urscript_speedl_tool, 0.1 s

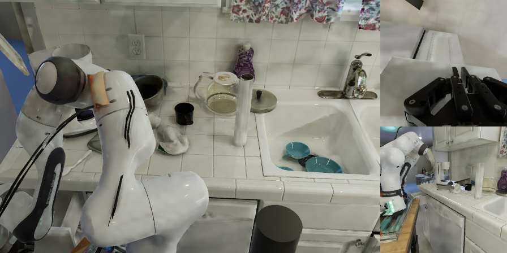R -529 1042 668, -2 93 37, -99 2 -10, 13. Camera 1095, 0 62 78, 100 0 0

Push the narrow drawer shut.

speedl(in_tool([-0.130, -0.023, 0.046, 0.01, -0.02, -0.01]), a=5)
rq_move(219)
